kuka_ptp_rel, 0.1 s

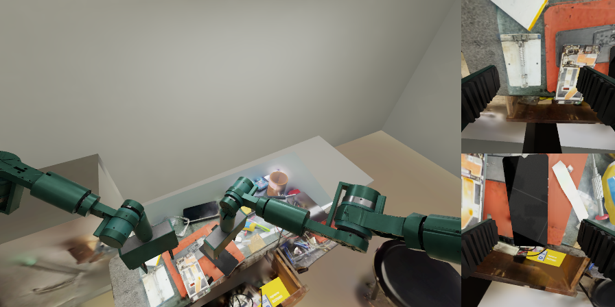R joints -43 108 42 -32 22 71 9, 413 24 107, 10 6 -99, 73 -68 3, 80. L joints 13 64 28 -105 -70 61 -133, 349 237 132, -3 0 -100, 51 -86 -2, 79. Torso joints 52. Base. Camera 59 -1 883, 74 0 -68, 0 -100 0

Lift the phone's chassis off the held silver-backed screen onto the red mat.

R: PTP_REL {A1 -0.36, A2 -4.22, A3 -2.41, A4 -10.09, A5 2.70, A6 5.26, A7 2.81}
L: PTP_REL {A1 0.22, A2 0.08, A3 0.11, A4 0.23, A5 0.12, A6 -0.17, A7 0.00}
L: GRIP(80.0)
